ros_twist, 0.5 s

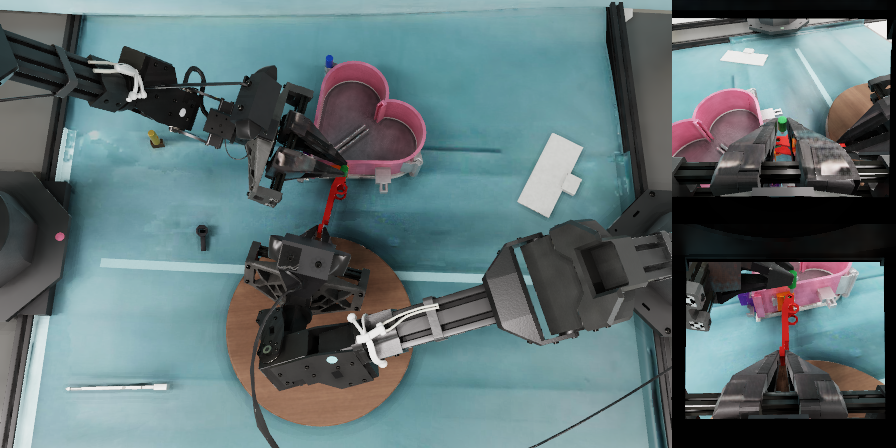R 23 31 43, 86 -19 -47, -22 -98 0, 5. L 99 10 94, -22 -94 -27, -97 24 -3, 9. Camera -184 37 815, 27 -3 -96, 2 -100 4

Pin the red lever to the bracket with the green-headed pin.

right_twist: {linear: {x: 0.000, y: 0.000, z: 0.000}, angular: {x: 0.00, y: 0.00, z: 0.00}}
right_gripper: {position: 0.000}
left_twist: {linear: {x: 0.000, y: 0.000, z: -0.008}, angular: {x: 0.00, y: 0.00, z: 0.00}}
left_gripper: {position: 0.000}
